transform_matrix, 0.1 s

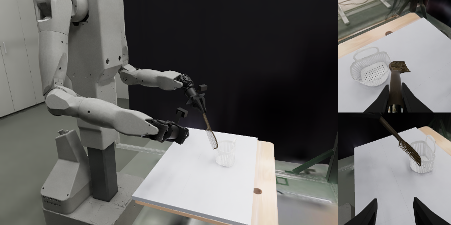R 566 -166 246, 22 89 -40, 93 -32 -18, 44. L 603 78 270, 65 -48 -59, -57 -82 3, 16. Base. Camera 844 -1145 715, -31 89 -34, 94 33 0
right matrix: 0.291 0.930 0.224 0.566 0.335 -0.318 0.887 -0.166 0.896 -0.182 -0.405 0.246; gripper: 0.044
left matrix: 0.498 -0.569 0.655 0.603 -0.314 -0.822 -0.476 0.078 0.809 0.031 -0.587 0.270; gripper: 0.016
base: 0.000 0.000 0.000

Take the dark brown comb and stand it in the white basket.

right matrix: 0.290 0.930 0.224 0.566 0.335 -0.318 0.887 -0.166 0.896 -0.182 -0.405 0.246; gripper: 0.045
left matrix: 0.533 -0.460 0.710 0.609 -0.270 -0.888 -0.373 0.077 0.802 0.007 -0.598 0.271; gripper: 0.000
